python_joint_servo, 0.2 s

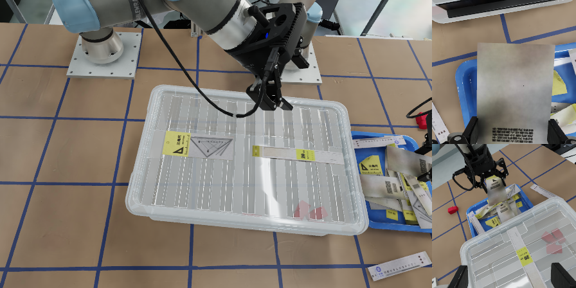R joints 115 -73 78 -124 -50 -23, 514 195 424, 6 73 -68, 86 -38 -34, 87. L joints -56 -108 -90 -74 87 -221, 575 581 205, 0 -6 -100, -96 27 -1, 73. Camera 870 7 830, -49 6 -87, 2 100 6
right.servo_j([2.005, -1.274, 1.365, -2.159, -0.877, -0.396])
right.gripper.move(0.087)
left.servo_j([-0.982, -1.876, -1.569, -1.293, 1.523, -3.860])
left.gripper.move(0.073)

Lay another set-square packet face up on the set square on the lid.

right.servo_j([2.030, -1.262, 1.281, -2.167, -0.811, 0.257])
right.gripper.move(0.088)
left.servo_j([-0.932, -1.799, -1.356, -1.730, 1.319, -3.264])
left.gripper.move(0.062)
